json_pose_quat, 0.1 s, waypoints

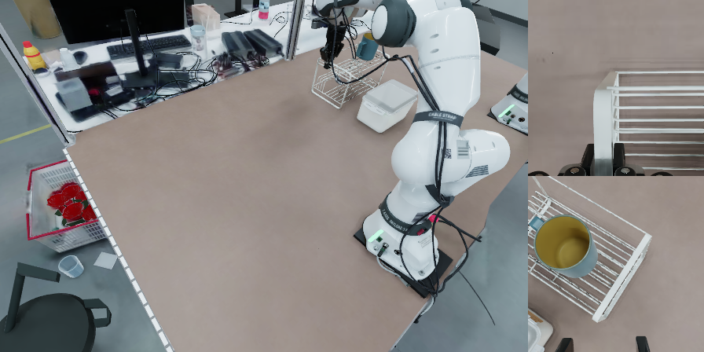R 524 -193 373, 25 17 -95, 57 -82 0, 49. L 634 139 160, -1 0 -100, 1 -100 0, 16. Camera -51 1148 750, 46 -47 -75, -64 -76 8
{"right": {"position": [0.524, -0.193, 0.373], "rotation": [0.044, -0.943, -0.296, -0.144], "gripper": 0.049}, "left": {"position": [0.634, 0.139, 0.160], "rotation": [0.002, 1.000, 0.006, -0.006], "gripper": 0.016}}

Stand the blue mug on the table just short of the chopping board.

{"right": {"position": [0.524, -0.193, 0.372], "rotation": [0.044, -0.945, -0.291, -0.144], "gripper": 0.048}, "left": {"position": [0.636, 0.139, 0.160], "rotation": [0.002, 1.000, 0.005, -0.004], "gripper": 0.015}}
